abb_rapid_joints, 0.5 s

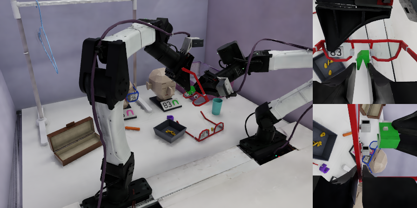R joints 46 47 37 -23 -29 -97, 167 -57 228, 16 87 -46, 25 42 87, 4. L joints -50 87 90 -63 43 33, 135 -9 277, -29 -73 -62, -96 20 21, 19. Camera -466 417 610, 78 -39 -49, -45 -89 1
T_ROB_R: MoveAbsJ [46.5,46.7,37.4,-22.7,-29.1,-97.1], vmax, fine, tool0;
T_ROB_R: g_MoveTo 4.2;
T_ROB_L: MoveAbsJ [-49.9,86.7,90.2,-62.7,42.7,33.5], vmax, fine, tool0;
T_ROB_L: g_MoveTo 19.0;

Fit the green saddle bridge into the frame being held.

T_ROB_R: g_MoveTo 0.0;
T_ROB_L: MoveAbsJ [-50.9,85.6,86.3,-57.6,42.1,32.5], vmax, fine, tool0;
T_ROB_L: g_MoveTo 0.0;
